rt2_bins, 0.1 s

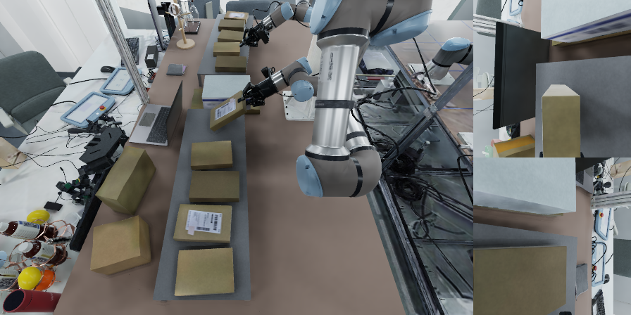R 394 -255 244, 79 1 -61, 61 1 79, 0. L 380 256 238, 82 6 -57, -57 -4 -82, 29. Camera 376 1055 918, 2 -58 -81, -100 -3 0

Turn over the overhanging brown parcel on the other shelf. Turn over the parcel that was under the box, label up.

0 147 128 121 128 139 127 254 123 128 116 128 128 128 137
